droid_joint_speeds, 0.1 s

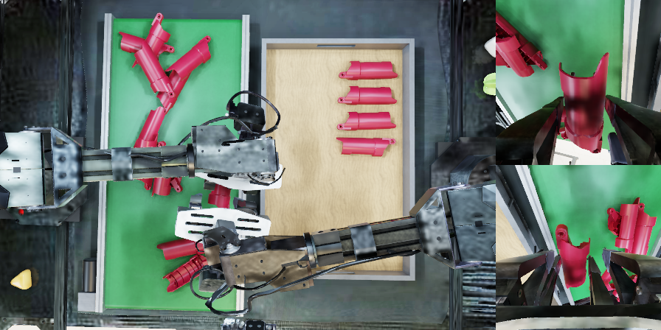R joints 11 31 -28 -20 79 -67, -36 72 153, 30 21 -93, 12 96 25, 58. L joints 6 27 -15 -8 99 -80, -1 66 133, -15 34 -93, -13 -94 -32, 36. Camera 10 -1 885, 3 3 -100, 2 -100 -3

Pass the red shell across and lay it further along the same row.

[0.00, 0.04, 0.02, -0.01, -0.07, 0.02, 0.09, 0.00, 0.00, 0.00, 0.00, 0.00, 0.00, 1.00]
